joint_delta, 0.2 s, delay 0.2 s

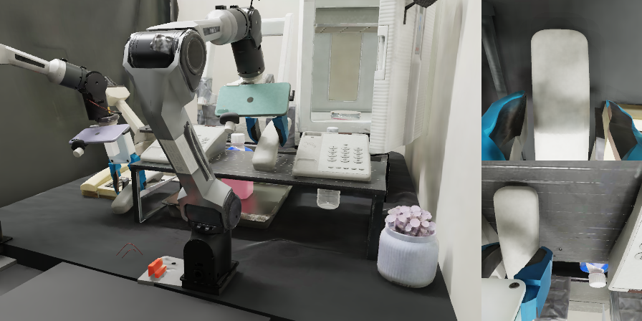R joints -5 58 -63 0 68 -48, 291 -318 216, 53 -5 -84, 6 100 -2, 51. L joints -25 90 -65 0 62 -71, 302 71 43, 10 -11 -99, 11 99 -10, 50. Camera -609 -487 380, 94 25 -23, 26 -97 1

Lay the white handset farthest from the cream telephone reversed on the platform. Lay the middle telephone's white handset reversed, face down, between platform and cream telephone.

R499532513505510500489 L501521513487484504490
